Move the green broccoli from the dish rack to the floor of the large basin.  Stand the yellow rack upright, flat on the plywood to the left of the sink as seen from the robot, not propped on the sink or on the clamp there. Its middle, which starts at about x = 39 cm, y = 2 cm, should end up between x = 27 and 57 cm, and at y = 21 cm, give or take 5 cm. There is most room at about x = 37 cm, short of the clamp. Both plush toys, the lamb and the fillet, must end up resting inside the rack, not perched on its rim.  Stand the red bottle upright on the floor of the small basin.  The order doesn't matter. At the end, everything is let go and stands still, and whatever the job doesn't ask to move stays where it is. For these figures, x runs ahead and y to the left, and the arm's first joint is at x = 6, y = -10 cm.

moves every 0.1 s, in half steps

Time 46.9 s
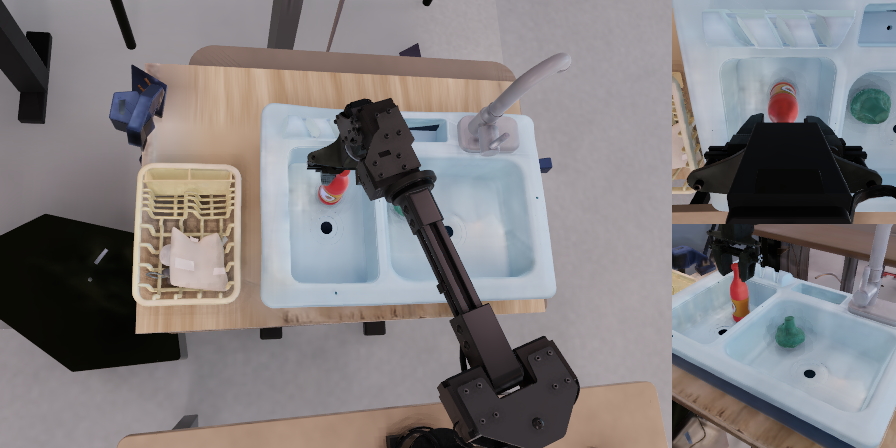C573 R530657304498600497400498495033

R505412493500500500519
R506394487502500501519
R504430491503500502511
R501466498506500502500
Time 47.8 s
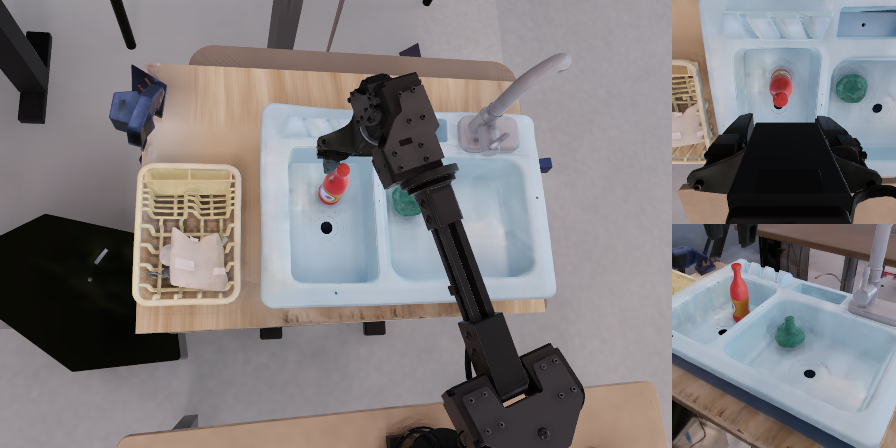C573 R531644302498600497400498495051

hold
hold
hold
hold
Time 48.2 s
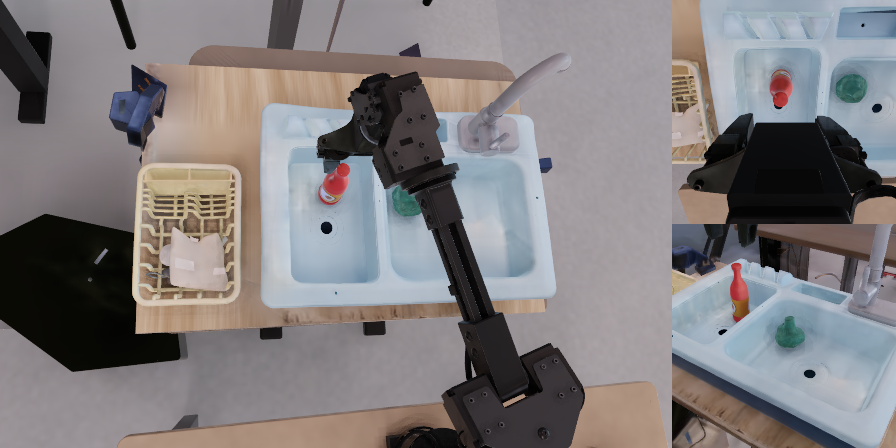C573 R531643302498600497400498495051

hold
hold
hold
hold
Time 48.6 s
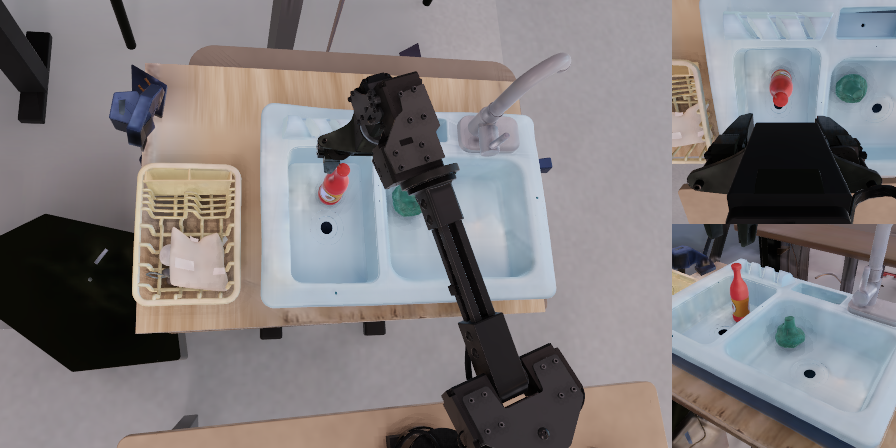C573 R531643302498600497400498495051

hold
hold
hold
hold
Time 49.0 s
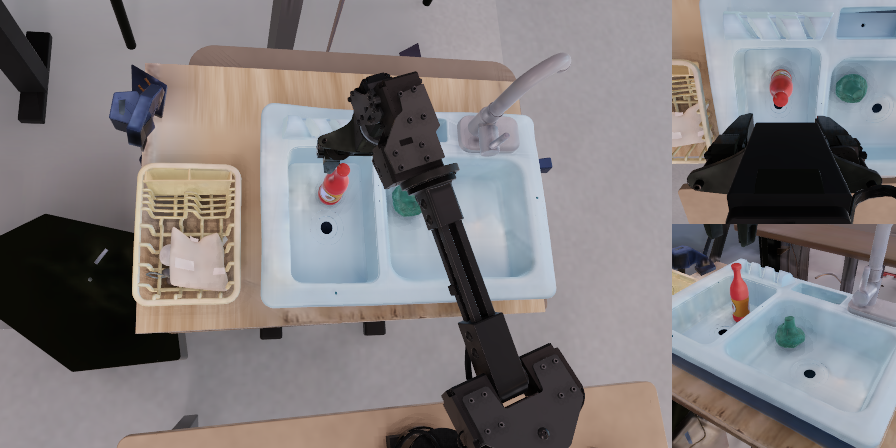C573 R530643302498600497400498495051

hold
hold
hold
hold
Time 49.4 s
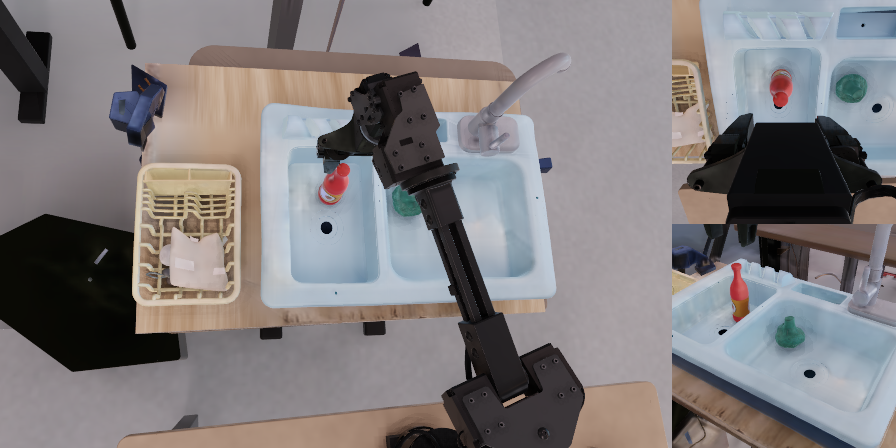C573 R530643302498600497400498495051

done
